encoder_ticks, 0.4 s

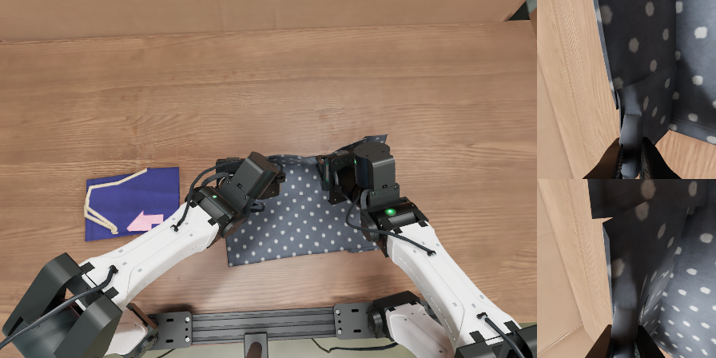R joints 12 71 32 -4 -16 96, 326 -139 118, 67 39 -63, -67 -4 -74, 12. L joints -45 93 53 -18 -32 56, 329 49 94, 68 4 -74, -74 5 -68, 12. Camera 68 -11 828, 30 -2 -95, -5 -100 0
2183,2856,2415,1998,1866,3136,12,1537,3111,2649,1841,1688,2685,12

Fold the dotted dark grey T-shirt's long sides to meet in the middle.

2211,2788,2282,2088,1896,3153,0,1459,3057,2534,1933,1596,2609,0
